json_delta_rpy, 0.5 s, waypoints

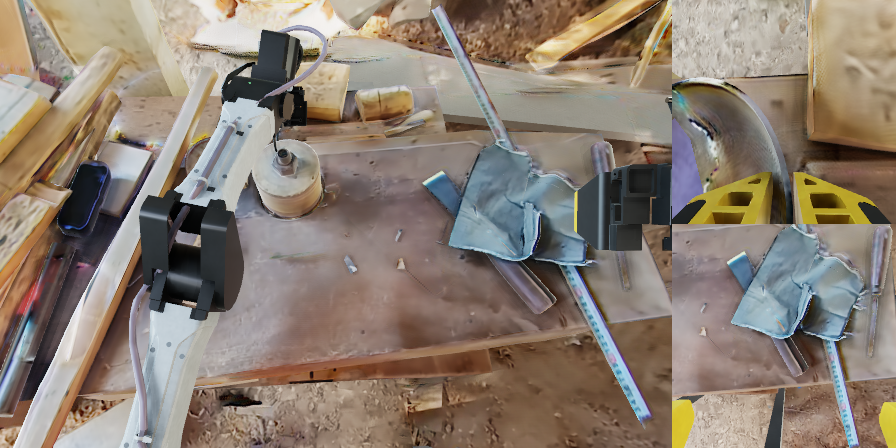R 274 -275 295, 44 1 -90, -1 -100 -2, 94. L 656 92 -26, 60 2 -80, -3 -100 -5, 10. Camera 120 10 645, 40 -2 -92, -4 -100 0

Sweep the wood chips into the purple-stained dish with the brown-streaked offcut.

{"right": {"position": {"x": 0.0, "y": 0.0, "z": 0.1}}, "left": {"position": {"x": -2.6, "y": -13.1, "z": 33.5}, "rotation": {"roll": -1.4, "pitch": -1.4, "yaw": 0.2}, "grip": 0.00}}
